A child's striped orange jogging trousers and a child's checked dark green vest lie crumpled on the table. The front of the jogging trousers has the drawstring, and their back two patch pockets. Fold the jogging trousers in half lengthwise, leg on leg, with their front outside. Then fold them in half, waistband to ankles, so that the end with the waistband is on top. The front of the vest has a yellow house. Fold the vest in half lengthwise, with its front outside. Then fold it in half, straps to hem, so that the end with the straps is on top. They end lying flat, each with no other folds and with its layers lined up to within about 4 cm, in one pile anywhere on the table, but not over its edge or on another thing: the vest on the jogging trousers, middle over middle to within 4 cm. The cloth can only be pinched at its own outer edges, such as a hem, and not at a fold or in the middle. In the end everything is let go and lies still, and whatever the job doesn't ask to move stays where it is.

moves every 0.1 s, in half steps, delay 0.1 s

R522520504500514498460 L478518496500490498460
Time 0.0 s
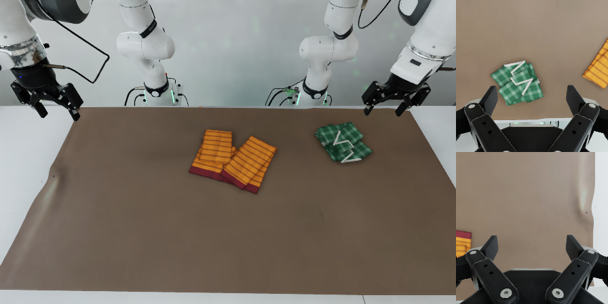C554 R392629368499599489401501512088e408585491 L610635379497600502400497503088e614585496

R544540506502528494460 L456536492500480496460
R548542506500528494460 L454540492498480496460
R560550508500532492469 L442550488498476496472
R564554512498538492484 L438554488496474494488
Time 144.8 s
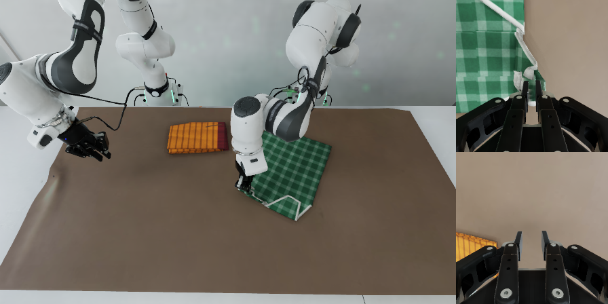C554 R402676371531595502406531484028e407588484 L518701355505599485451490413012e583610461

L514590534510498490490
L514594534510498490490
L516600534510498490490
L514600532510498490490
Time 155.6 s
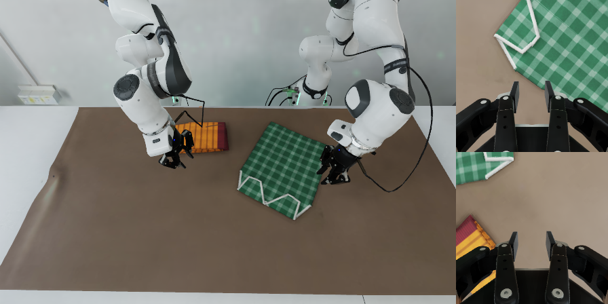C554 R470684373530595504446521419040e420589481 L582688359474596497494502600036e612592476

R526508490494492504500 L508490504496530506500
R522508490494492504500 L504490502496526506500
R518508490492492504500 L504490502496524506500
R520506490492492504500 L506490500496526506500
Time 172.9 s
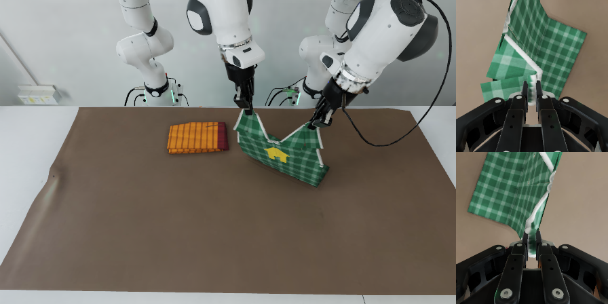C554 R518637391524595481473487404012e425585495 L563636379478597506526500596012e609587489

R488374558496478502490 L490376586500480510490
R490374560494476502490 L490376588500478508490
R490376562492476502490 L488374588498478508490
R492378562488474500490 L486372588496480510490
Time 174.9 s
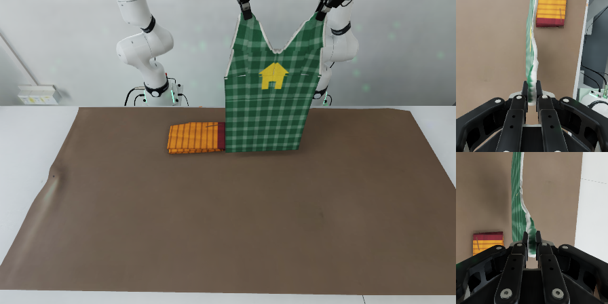C554 R514584417530590469507465407012e419582509 L560584419473596491492507599012e609584517

L500498502
hold
R500496500
R500496500
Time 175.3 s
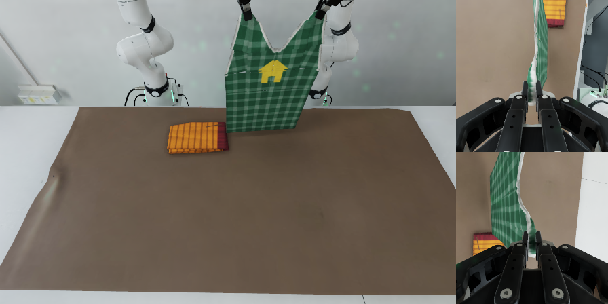C554 R514585416530590469507465407012e419582509 L560583419473596491493507599012e609584517

hold
hold
hold
hold
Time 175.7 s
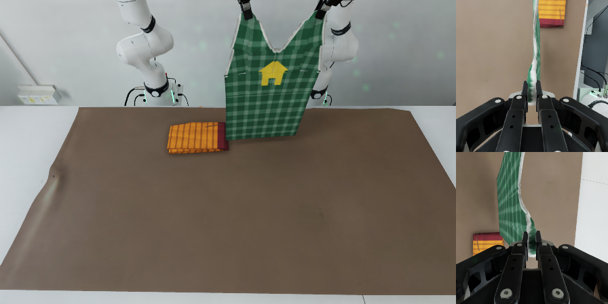C554 R514584417530590468507465407012e419582509 L560583419473596491493507599012e609584517

hold
hold
hold
hold
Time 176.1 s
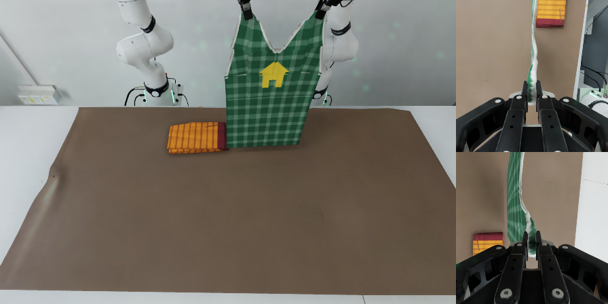C554 R514584416530590469507465407012e419582509 L560583419473596491493507599012e609584517

hold
hold
hold
hold
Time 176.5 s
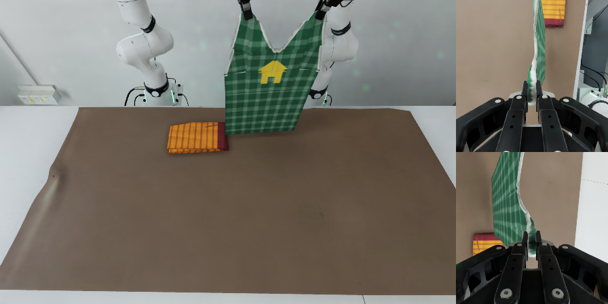C554 R514584416530590469507465407012e419582509 L560584419473596492493507600012e609584517

hold
hold
hold
hold
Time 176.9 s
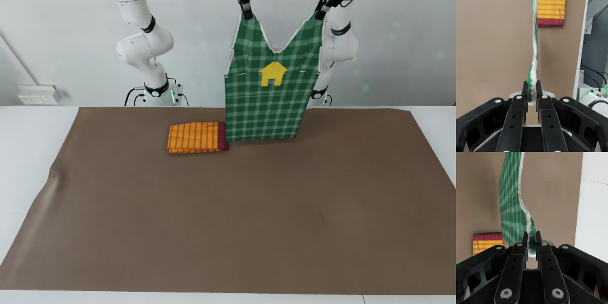C554 R514584416530590469507465407012e419582509 L560584419473596492493507600012e609584517

hold
hold
hold
hold
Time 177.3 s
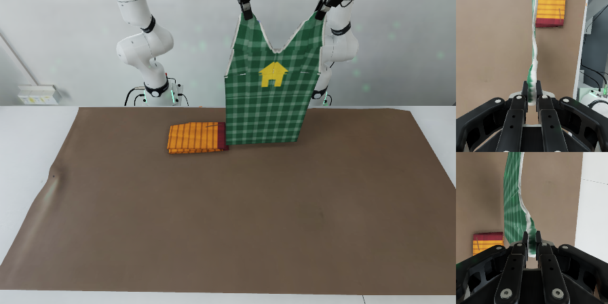C554 R514584416530590469507465407012e419582509 L560584419473596492493507600012e609584517

hold
hold
hold
hold
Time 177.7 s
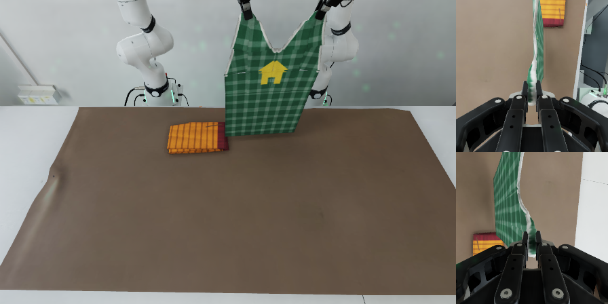C554 R514584416530590469507465407012e419582509 L560584419473596491493507600012e609584517

hold
hold
hold
hold
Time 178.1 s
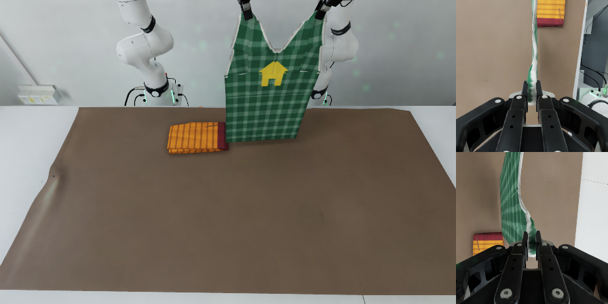C554 R514584416530590469507465407012e419582509 L560584419473596491493507600012e609584517

hold
hold
hold
hold
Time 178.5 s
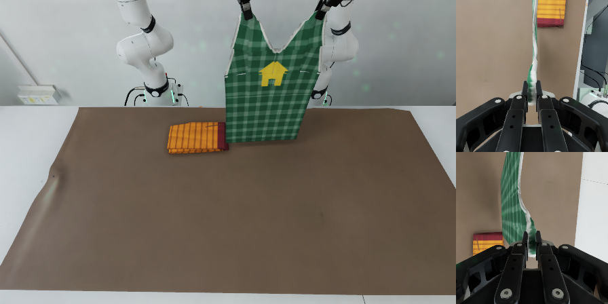C554 R514584416530590469507465407012e419582509 L560584419473596491493507599012e609584517

hold
hold
hold
hold
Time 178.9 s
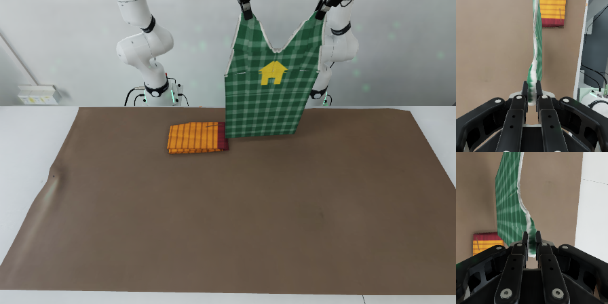C554 R514584416530590469507465407012e419582509 L560584419473596491493507599012e609584517

hold
hold
hold
hold
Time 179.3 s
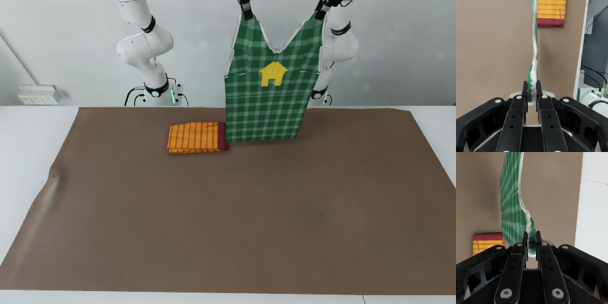C554 R514584416530590469507465407012e419582509 L560584419473596491493507599012e609584517

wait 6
R502502500496514506490 L500500500506488500490
R502502500492528512490 L500502500514474500490
R506504502488538516490 L498502502522460500490
R512502502486540516490 L496504502528454500490
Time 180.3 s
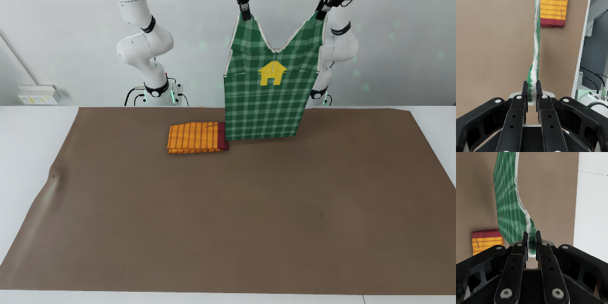C554 R513585417519590461496461408012e421583509 L561584419474596492480503598012e609584517

R514502498484542514490 L494502500530452498490
R512502496484542512490 L492500496532452500490
R514504496492542502490 L490496492532452500490
R514504496498542494490 L492494490532454502490
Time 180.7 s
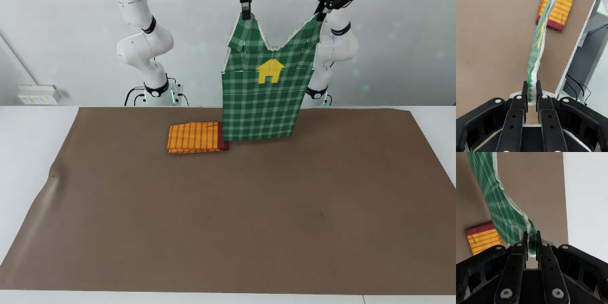C554 R514585417505588452481454413012e424583507 L561586420475597497459492591012e609584515

R512502494506540484490 L490492490530456504490
R512500494512538478490 L488490492528458506490
R512498496520534472490 L486490496526462508490
R514500498524532468490 L484488500526466510490
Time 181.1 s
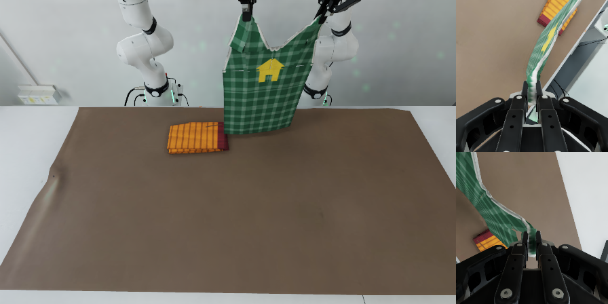C554 R514586416503589455459460418012e426584504 L561586419475597502440483578012e609584511

R512502500530528464490 L482488502524470512490
R512502500532526464490 L482486502524472512490
R510502500534524464490 L482488502524474512490
R512500502536522464490 L482488502522476512490
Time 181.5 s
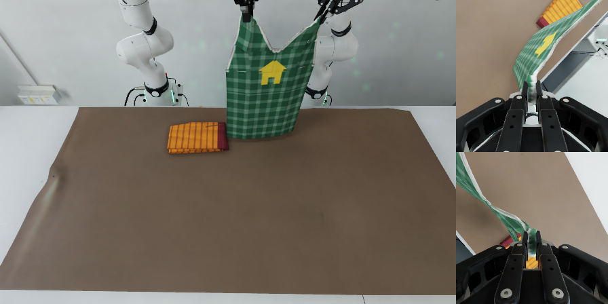C554 R514586416513593467441480422012e427584501 L561586419472596504429476566012e609584509

R512500502538522466490 L482488500522478514490
R512500502538520466490 L484488502522480514490
R512498502540520466490 L486488502522480514490
R512498502540520466490 L486490502522480514490
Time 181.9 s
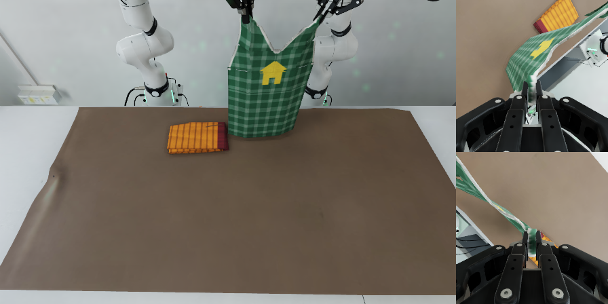C554 R515586416526595482431505428012e426585498 L560586419468594506423470557012e609584509

R512498502542520468490 L484490504520480514490
R512496502542520468490 L484492504520480514490
R512496502542522470490 L484494506520480514490
R512496502542522470490 L484494506520478514490
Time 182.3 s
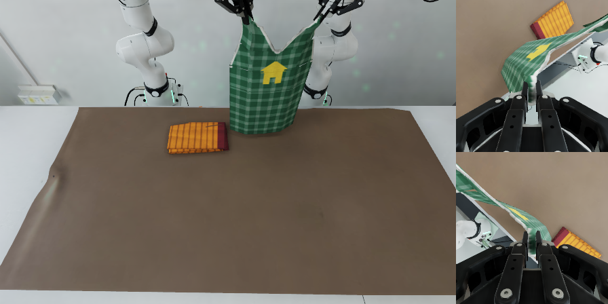C554 R516586416541591499426533441012e425585495 L560586419463592508419463545012e609584508

R512496504542522472490 L482494508520476514490
R512498506544524474490 L482494508520476514490
R512502508544526474490 L480492510518472514490
R512504508544526476490 L478492512516470514490
